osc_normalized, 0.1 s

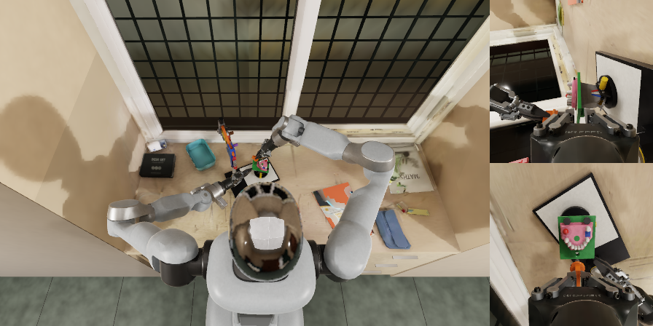R 556 -8 156, 3 49 -87, -99 12 3, 8. L 514 24 99, 62 -76 -19, 1 24 -97, 17. Camera -151 26 1309, 50 2 -86, 0 -100 -2

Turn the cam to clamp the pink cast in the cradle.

[0.000, -0.001, -0.014, 0.000, 0.000, 0.000, 1.00, 0.000, 0.000, 0.000, 0.000, 0.000, 0.000, 0.66]
